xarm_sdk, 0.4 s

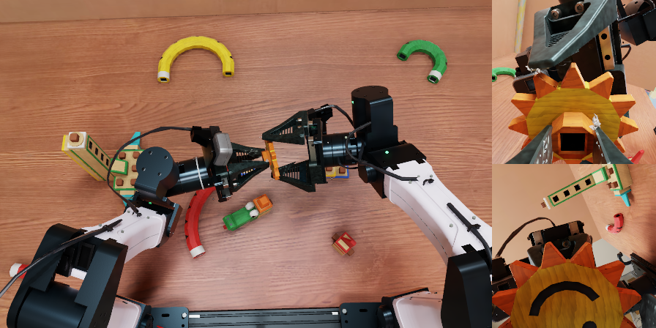R 282 -22 218, 1 98 -21, -44 -18 -88, 91. L 277 1 216, 20 -98 2, -96 -20 22, 25. Camera 19 24 908, 34 1 -94, -2 -100 -1
right.set_servo_cartesian([282.1, -21.5, 217.9, -103.5, 25.6, -6.6])
right.set_gripper_position(847)
left.set_servo_cartesian([276.8, 1.3, 216.3, 85.5, -77.1, 16.2])
left.set_gripper_position(236)

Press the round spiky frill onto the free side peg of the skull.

right.set_servo_cartesian([282.1, -21.5, 217.3, -103.7, 25.8, -6.7])
right.set_gripper_position(368)
left.set_servo_cartesian([277.0, 1.5, 216.7, 85.5, -77.1, 16.2])
left.set_gripper_position(0)
